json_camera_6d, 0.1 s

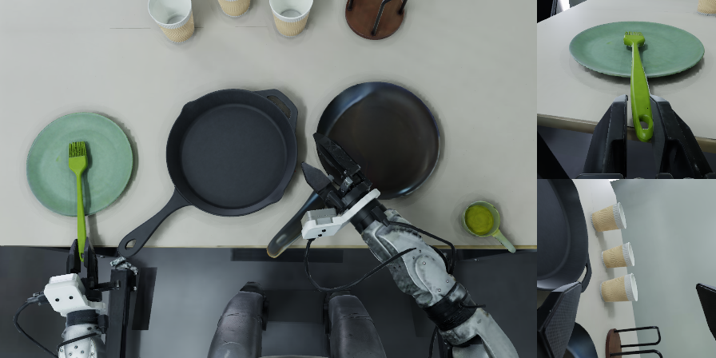R 66 -36 756, -64 -73 24, 13 -41 -90, 82. L -300 106 844, -16 -91 38, 99 -17 1, 13. Camera 865, -3 -20 -98
{"right": {"position": [0.066, -0.036, 0.756], "rotation": [-0.757, 0.546, -0.360, 0.130, -0.413, -0.901], "gripper": 0.082}, "left": {"position": [-0.300, 0.106, 0.844], "rotation": [-0.055, -0.378, -0.924, 0.986, -0.166, 0.009], "gripper": 0.013}}

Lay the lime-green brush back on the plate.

{"right": {"position": [0.066, -0.036, 0.756], "rotation": [-0.756, 0.547, -0.360, 0.130, -0.413, -0.901], "gripper": 0.082}, "left": {"position": [-0.299, 0.107, 0.848], "rotation": [-0.057, -0.382, -0.923, 0.987, -0.161, 0.005], "gripper": 0.000}}
